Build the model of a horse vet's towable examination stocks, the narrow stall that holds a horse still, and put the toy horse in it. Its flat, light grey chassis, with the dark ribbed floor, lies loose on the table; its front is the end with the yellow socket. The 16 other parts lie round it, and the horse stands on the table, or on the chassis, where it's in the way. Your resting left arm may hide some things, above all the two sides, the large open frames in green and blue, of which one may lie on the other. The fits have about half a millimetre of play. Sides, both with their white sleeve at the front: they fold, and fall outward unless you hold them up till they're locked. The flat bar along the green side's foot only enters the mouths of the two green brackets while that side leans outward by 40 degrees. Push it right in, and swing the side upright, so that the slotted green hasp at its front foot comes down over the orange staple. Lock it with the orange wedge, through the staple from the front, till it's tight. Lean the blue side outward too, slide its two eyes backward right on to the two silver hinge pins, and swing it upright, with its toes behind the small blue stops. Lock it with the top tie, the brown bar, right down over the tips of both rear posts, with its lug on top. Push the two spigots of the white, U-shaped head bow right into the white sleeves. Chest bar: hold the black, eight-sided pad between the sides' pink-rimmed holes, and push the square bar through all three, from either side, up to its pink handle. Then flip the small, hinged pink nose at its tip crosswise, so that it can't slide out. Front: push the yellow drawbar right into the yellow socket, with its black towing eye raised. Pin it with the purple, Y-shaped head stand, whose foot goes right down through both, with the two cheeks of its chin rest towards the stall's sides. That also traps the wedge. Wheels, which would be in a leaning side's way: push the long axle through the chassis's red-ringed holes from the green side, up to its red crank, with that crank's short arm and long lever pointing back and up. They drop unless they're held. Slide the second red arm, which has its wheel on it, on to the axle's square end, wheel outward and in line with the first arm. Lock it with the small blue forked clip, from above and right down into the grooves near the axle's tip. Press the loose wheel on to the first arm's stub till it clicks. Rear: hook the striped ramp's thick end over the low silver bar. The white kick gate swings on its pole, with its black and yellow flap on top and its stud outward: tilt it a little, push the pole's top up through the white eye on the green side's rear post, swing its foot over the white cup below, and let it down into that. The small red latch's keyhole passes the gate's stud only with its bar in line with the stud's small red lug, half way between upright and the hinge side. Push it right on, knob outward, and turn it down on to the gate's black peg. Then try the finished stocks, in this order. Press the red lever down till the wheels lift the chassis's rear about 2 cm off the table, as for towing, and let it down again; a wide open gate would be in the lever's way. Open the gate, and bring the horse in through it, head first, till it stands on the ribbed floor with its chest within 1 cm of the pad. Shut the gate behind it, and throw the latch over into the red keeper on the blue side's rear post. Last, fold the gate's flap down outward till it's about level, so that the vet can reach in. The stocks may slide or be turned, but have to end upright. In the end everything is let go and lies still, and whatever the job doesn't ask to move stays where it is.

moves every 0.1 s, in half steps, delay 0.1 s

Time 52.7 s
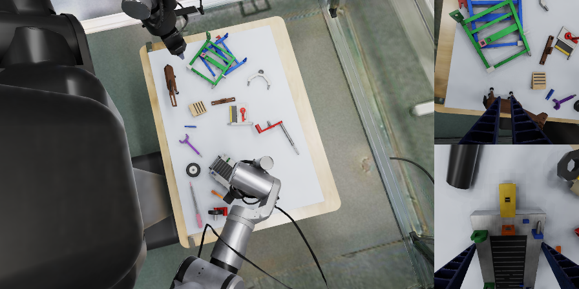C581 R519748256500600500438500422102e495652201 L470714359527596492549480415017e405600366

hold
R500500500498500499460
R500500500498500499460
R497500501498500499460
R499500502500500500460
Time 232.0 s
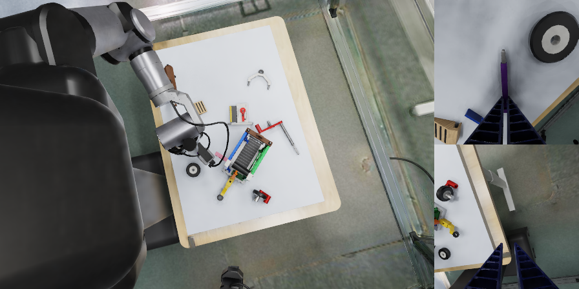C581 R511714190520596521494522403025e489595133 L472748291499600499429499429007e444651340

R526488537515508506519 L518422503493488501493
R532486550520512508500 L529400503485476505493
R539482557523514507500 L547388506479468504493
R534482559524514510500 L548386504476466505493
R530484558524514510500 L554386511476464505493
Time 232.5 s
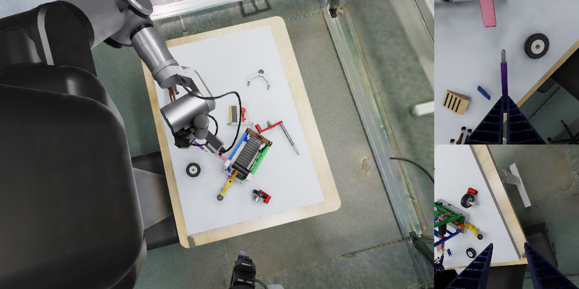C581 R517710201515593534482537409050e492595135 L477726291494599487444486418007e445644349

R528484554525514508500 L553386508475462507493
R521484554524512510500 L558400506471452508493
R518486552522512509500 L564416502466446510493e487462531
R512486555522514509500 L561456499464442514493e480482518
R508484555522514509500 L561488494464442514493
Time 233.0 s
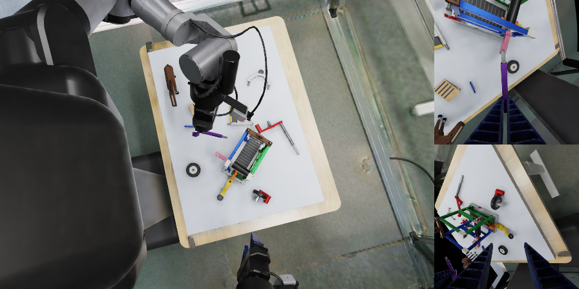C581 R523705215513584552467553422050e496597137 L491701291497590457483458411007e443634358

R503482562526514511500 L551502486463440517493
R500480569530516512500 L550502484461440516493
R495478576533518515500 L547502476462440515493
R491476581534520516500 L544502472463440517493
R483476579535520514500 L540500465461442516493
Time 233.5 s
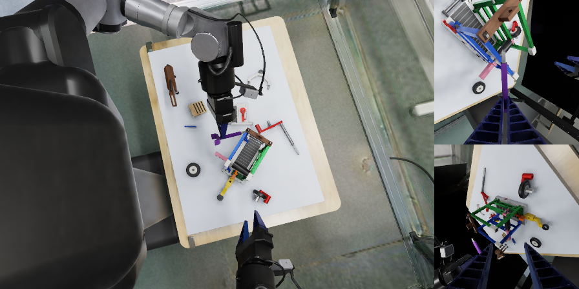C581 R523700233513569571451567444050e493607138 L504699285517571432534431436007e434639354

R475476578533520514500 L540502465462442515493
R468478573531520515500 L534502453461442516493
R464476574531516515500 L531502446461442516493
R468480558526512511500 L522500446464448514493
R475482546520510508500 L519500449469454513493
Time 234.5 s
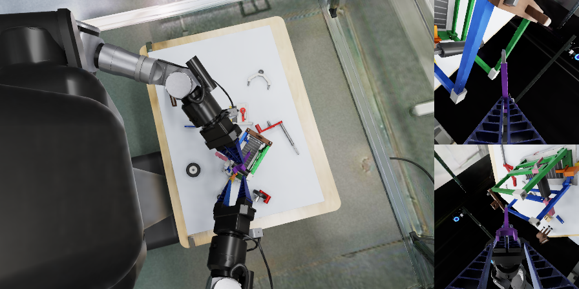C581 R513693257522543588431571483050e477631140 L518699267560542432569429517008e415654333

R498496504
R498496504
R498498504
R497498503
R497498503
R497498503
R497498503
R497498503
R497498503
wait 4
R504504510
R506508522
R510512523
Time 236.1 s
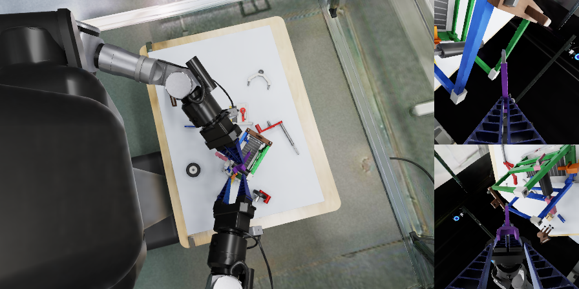C581 R513692260522542588431570483050e478632141 L518699267560542432568429516008e415654333

R508512523
R508512518
R507512516
R506508507
R504504500
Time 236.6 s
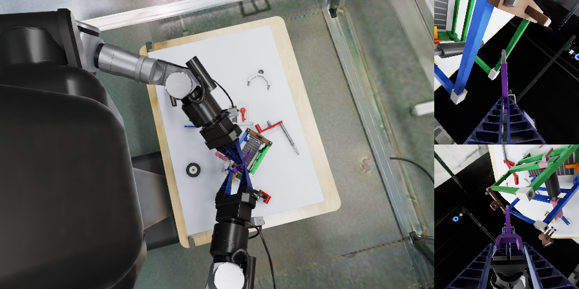C581 R514695265522542588431571483050e482635145 L518699267560542432568429516008e415654333

R503502497
R503502497
R503502497
R502502496
R502504496
R502502496
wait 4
R503502499499500497460
R503502499499500497460
R502502501500500500464
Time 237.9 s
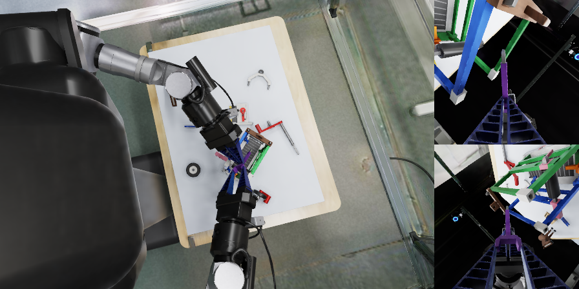C581 R514695265522542588432571483038e483635145 L518699267560542432568429517008e415654333

R502500501500500500464
R502500501500500500464
hold
L497498501500500500514
L494496504500500500509
L486490514500500500506
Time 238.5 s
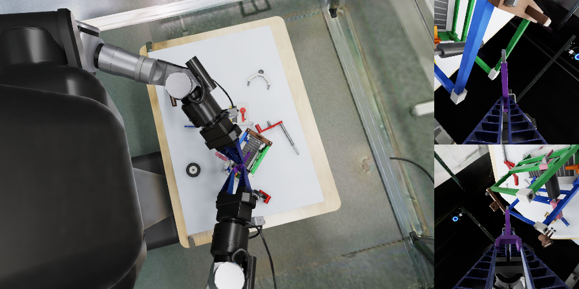C581 R515695265522542588432571483037e483635145 L517699267560542432568429516013e414654333

L481484525
L479482530
L479482530
L489490517
L498496506
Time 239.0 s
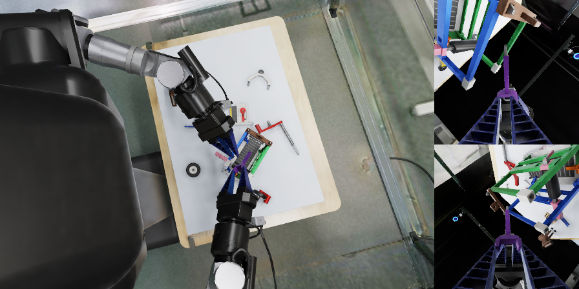C581 R515695265522542588432571483037e482635145 L512696272560542432569429516016e409651336

hold
hold
Re480512501
Re454528503
Re439538507
R504500495e436536513
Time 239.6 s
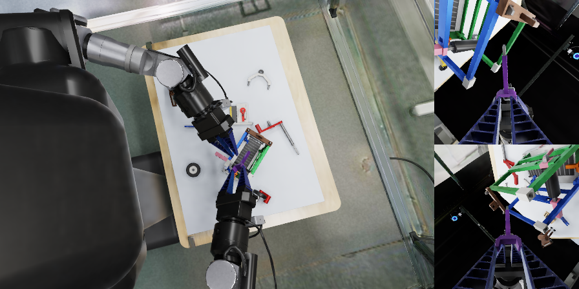C581 R514695265521543588432571482037e477638146 L512696273560542432568429516016e409650336

R503500497e439536518
R503500497e441534523
R503500497
R503500497
hold
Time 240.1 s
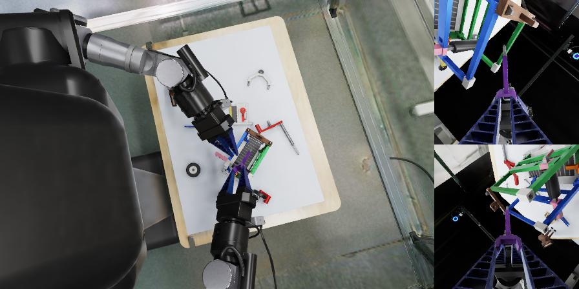C581 R515695265522542588432571483037e465646150 L512695273560542432568429516016e409650337

hold
hold
R499500497498500506490 L491504518506504500500
R499500497494498510490 L481508536513508501500
R497498497489498517490 L467514564524512503500
R493498495484498524490 L458518582532516502500
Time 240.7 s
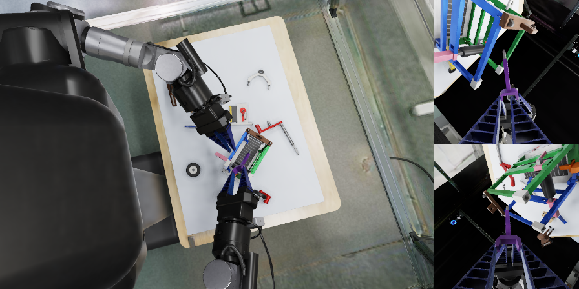C581 R515696264519547586427565481037e467645149 L509697278557547433569429509016e408647341

R492498493481500527490 L454520596536520502500
R496496494479504526490 L452522597535520504500
R497494492477512525490 L454520598538520502500
R496494494477518525490 L450522596538518502500
R495494496479526524490 L452520597536518502500
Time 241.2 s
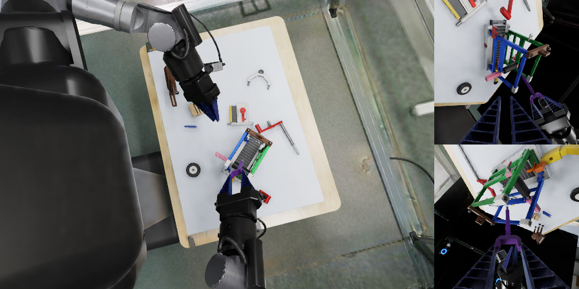C581 R513697261510567574411539477037e474644150 L497702303545569443569433474016e406633354

R496494494478532523490 L449522598535520504500
R491494494479544526490 L450522601537520504500
R493492495483552526490 L450524603537518504500
R491494494490558524490 L450522601537518504500
R494496493494562521490 L449522600537518504500
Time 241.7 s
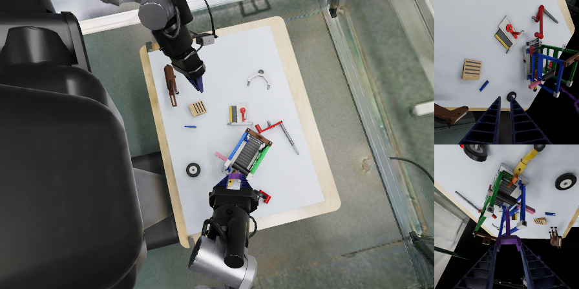C581 R512697259517582554401513511037e470652160 L485707328535586462563449442016e403619360

R489538495491558522490 L449522600535518504500
R488578497486552524490 L450522601535518504500
R487598495482532523490 L455520590533516503500
R492594499482514517490 L460516577529514503500
R499568497485508509490 L472512553518510503500e498478504
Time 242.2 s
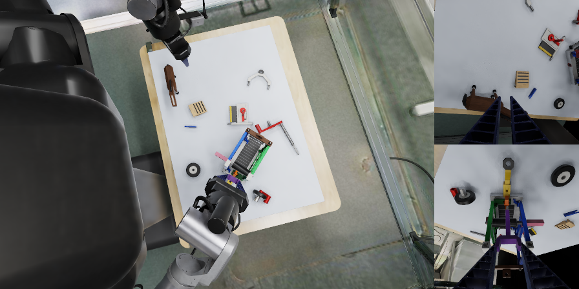C581 R511712257520591535414500551037e459660174 L473712353528595486553472420016e400610362

R497544501491504505490 L483508536513506501500
R497520501e517500500 L489506517506502500500
R500508500e517498494 L494502504
hold
hold
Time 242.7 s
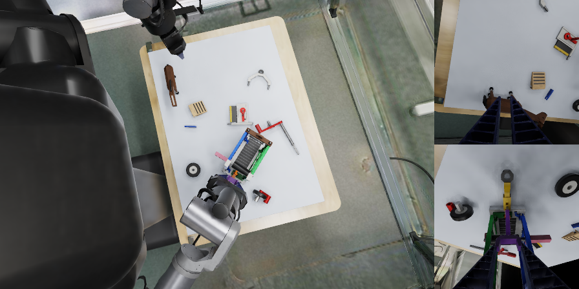C581 R511719257518594529416500554037e461660177 L470714359527596492550479416016e400607362

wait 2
R500502500497500501490
R500506500
R500506500
R500504500
R500504500
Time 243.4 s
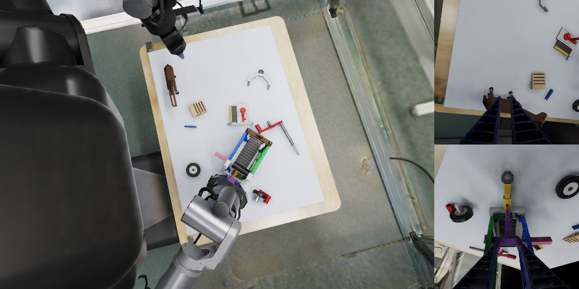C581 R511720257518594528415500553037e462660178 L470714359527596492550479416016e400607362

hold
R500502500
R500502500
R500504500
hold
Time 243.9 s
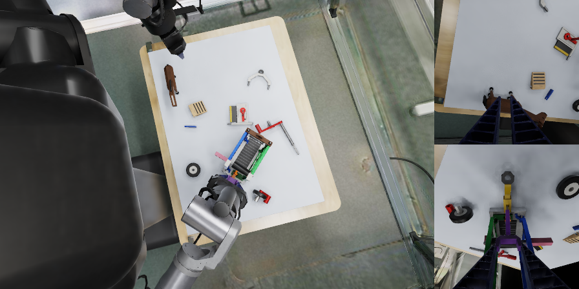C581 R511721257518594528416500553037e462660178 L470714359527596492550479416016e400607362

R498504499
hold
R500504500
hold
hold
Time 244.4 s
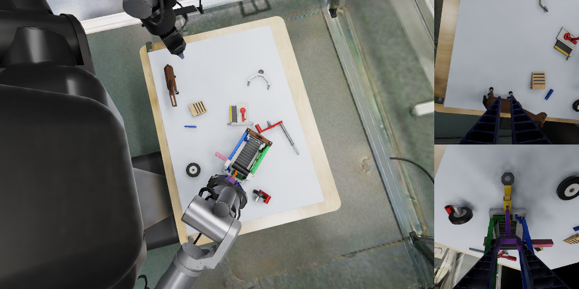C581 R511722257518594528416500554037e462660178 L470714359527596492550479416016e400607362

R500502500
hold
R500502500
hold
R500502500
R500502500
R500502500
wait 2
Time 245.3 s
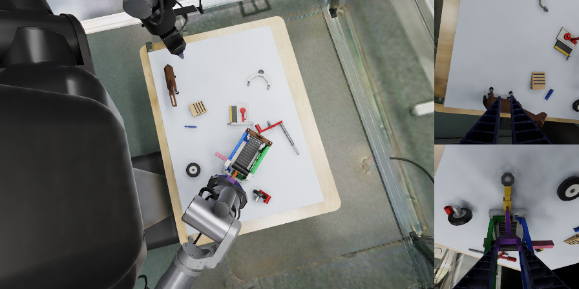C581 R511723257518594528416500553037e462660178 L470714359527596492550479416016e400607362

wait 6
R498500499
hold
R498498499
R497498501
R499498502e516496492
Re519496490
R500500500
hold
hold
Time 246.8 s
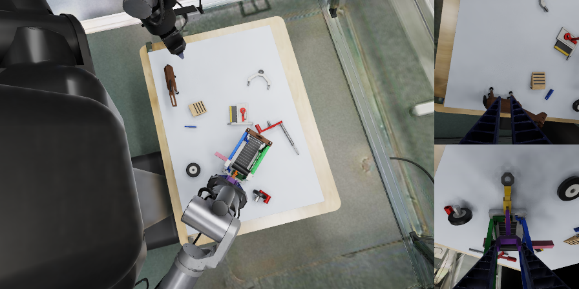C581 R511723257518594528416500554037e463660177 L470714359527596492550479416016e400607362

R499500497
R498500499
hold
R497500501e511496494
Re513496495
R499500502
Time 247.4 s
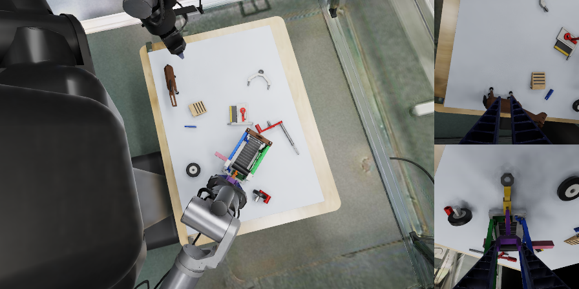C581 R511723257518594528416500554037e464660176 L470714359527596492550479416016e400607362

hold
R502500501
hold
R500500500
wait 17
R500504500
R500506500
R500510500
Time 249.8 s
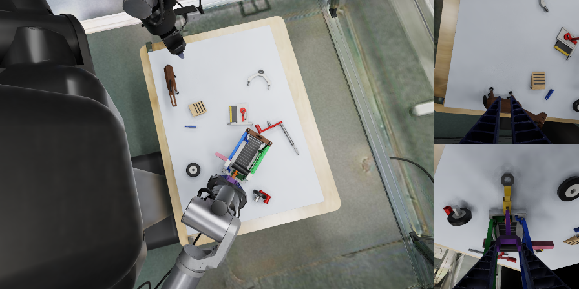C581 R511723257518594528416500554037e465660175 L470714359527596492550479416016e400607362

R500510500
R500512500
R500512500
R500510500
R500508500
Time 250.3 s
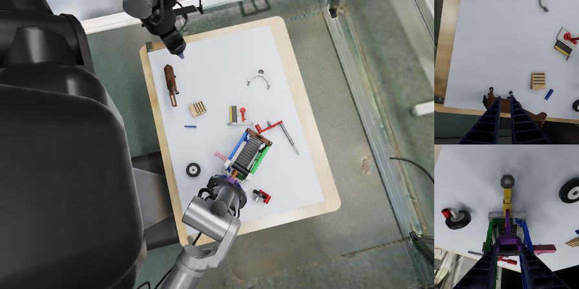C581 R511725257518594528416500554037e465660175 L470714359527596492550479416016e400607362

R500504500
hold
hold
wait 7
R500502500500500500514 L500500500500500500540
R500500500500500500508 L500500500500500500540
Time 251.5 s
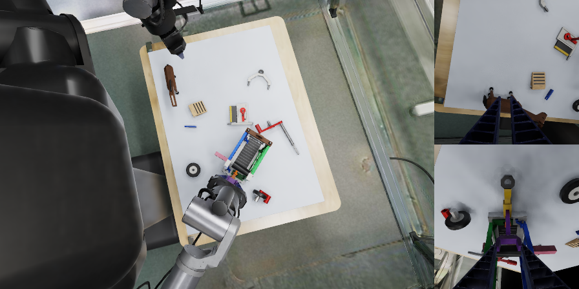C581 R511726257518594529416500554038e465660175 L470714359527596492550479416030e400607362

R500500500498500499506 L500500500500500500538
L500500500500500500518
R497488497 L509506482501500503507
R495474491 L519512464500498504500
R492454488 L536518428498498504500
